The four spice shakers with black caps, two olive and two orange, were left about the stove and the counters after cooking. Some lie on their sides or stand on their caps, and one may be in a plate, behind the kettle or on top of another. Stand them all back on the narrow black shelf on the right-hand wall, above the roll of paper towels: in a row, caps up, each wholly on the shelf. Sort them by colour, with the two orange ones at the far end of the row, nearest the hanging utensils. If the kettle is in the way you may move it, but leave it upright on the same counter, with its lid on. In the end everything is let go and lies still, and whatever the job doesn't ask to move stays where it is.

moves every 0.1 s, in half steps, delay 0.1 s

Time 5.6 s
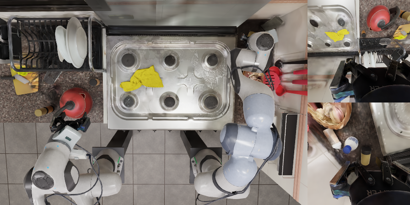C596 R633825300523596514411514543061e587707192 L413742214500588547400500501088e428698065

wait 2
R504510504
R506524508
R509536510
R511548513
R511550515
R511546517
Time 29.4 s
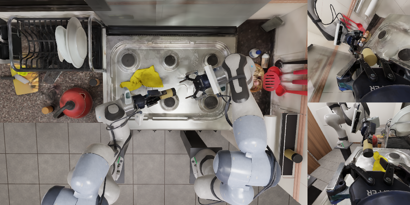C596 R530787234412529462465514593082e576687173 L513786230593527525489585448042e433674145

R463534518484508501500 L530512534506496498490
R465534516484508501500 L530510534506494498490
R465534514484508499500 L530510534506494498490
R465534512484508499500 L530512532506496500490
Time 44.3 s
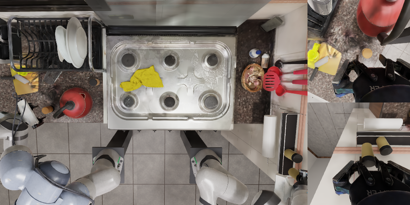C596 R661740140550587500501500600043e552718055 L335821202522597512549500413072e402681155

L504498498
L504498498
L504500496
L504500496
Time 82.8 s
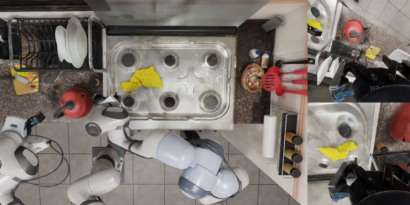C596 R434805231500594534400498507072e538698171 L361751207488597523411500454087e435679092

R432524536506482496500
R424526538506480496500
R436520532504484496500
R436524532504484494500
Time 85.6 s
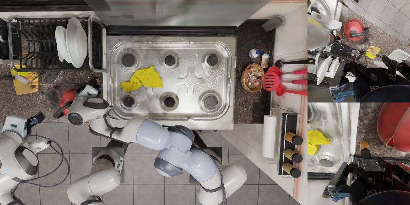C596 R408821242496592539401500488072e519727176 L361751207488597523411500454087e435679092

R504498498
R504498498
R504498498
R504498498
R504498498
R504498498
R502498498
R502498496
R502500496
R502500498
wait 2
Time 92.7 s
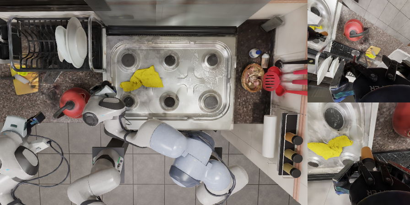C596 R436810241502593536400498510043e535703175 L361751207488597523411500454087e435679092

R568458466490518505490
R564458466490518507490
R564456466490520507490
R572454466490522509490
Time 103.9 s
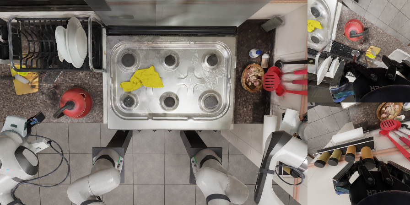C596 R657743197537592489527500596043e569675103 L361751207488597523411500454087e435679092

R508542508
R510534507
R513532509500500496490
R513528509
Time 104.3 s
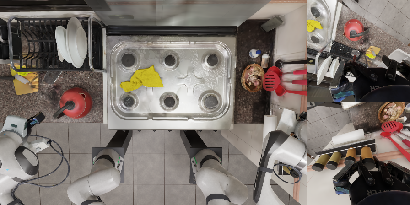C596 R657748197536593490526501597043e569675103 L361751207488597523411500454087e435679092

R515524509
R517524509500502494490
R517524509500504494490
R519522509500504494490
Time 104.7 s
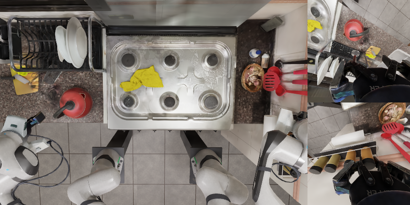C596 R656751197535593490525501597043e569675103 L361751207488597523411500454087e435679092

R519520509500504494490
R519520511500504494490
R519514511500504492490
R521512511500504492490
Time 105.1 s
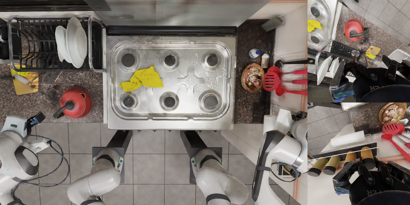C596 R656753197535593491524501597043e569675103 L361751207488597523411500454087e435679092

R521508511500504492490
R521506511500506492490
R521504509500506492490
R521504509498506492490
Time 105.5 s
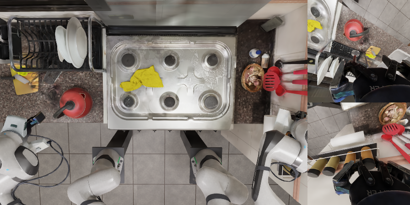C596 R656754197536593491525500597043e569674103 L361751207488597523411500454087e435679092

R519506509498504494515
R513506509498502496515
R509504510498502498515
R504502506498500500509
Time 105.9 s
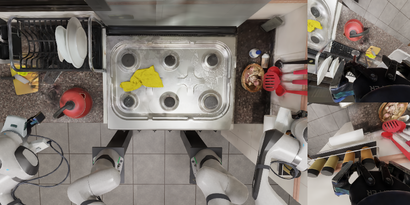C596 R658755197538592490526500596058e569674104 L361751207488597523411500454087e435679092

R502498504
R502496502
R500496500
hold
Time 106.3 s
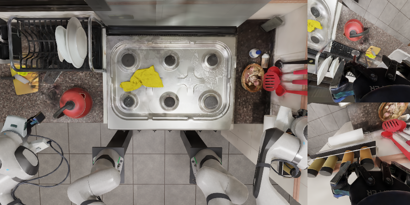C596 R659755198538592490527500596058e570674105 L361751207488597523411500454087e435679092

hold
R496500498
R496500498
R496500498
R496500498
R496500498
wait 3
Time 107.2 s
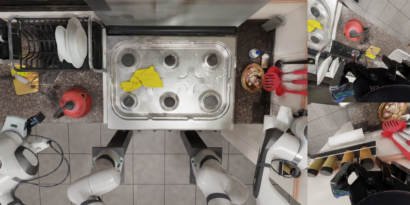C596 R659755198538592489527500596058e570674105 L361751207488597523411500454087e435679092

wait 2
R494480498
R488464499
R473440491
R459426484
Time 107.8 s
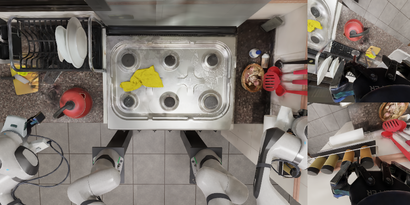C596 R659751198538592488527502596058e570674104 L361751207488597523411500454087e435679092

R442418473
R430418466506500502500
R424424462508500504500
R424432462508498504500
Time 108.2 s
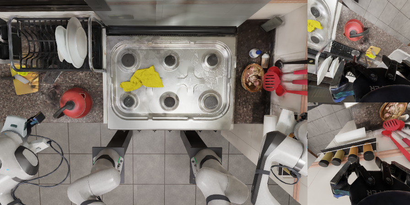C596 R653739194539591487527502596058e567676099 L361751207488597523411500454087e435679092

R434448468506498504500
R444462475506498504500
R459480486504498504500
R472492494504498504500
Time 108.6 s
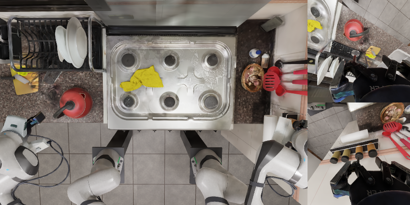C596 R646732190540591488527501596058e564679093 L361751207488597523411500454087e435679092

R478500499504500504500
R480502499504500504500
R480502499504500504500
R480502499504500504500
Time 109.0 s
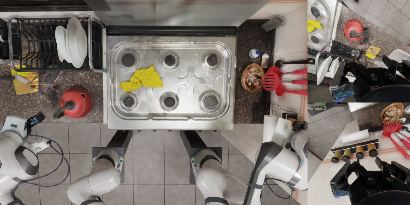C596 R646732190539591488527501596058e564679092 L361751207488597523411500454087e435679092

R482502499
R488500497
R494500494
R500502492
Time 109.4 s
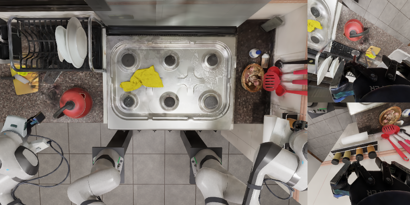C596 R643731190538592489526500596058e563679091 L361751207488597523411500454087e435679092

R502504494
R504506496
R504504500
R502502502
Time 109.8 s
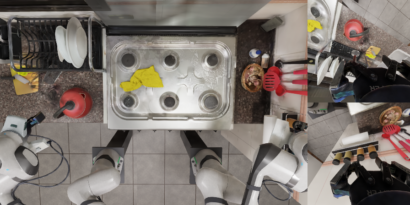C596 R643732189538592489527501596058e562680091 L361751207488597523411500454087e435679092

R502500504
R502498506
R502498506
R502500504
hold
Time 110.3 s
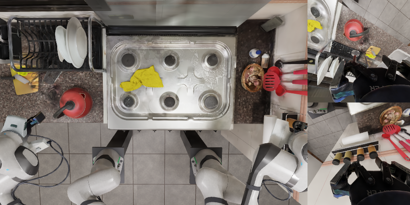C596 R643732189538592489527500596058e562680091 L361751207488597523411500454087e435679092

hold
hold
hold
hold
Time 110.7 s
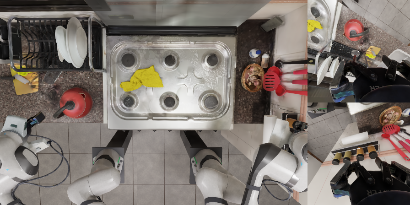C596 R644732189538592489527500596058e562680091 L361751207488597523411500454087e435679092

hold
hold
hold
hold
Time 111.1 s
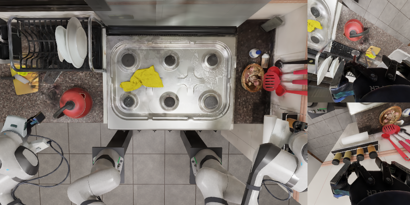C596 R644732189538592489527500596058e562680091 L361751207488597523411500454087e435679092

hold
hold
hold
hold
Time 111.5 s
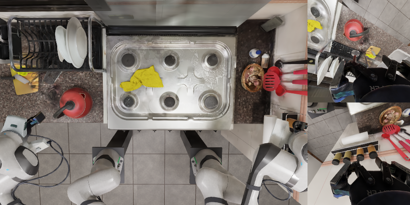C596 R644732189538592489527500596058e562680091 L361751207488597523411500454087e435679092

done
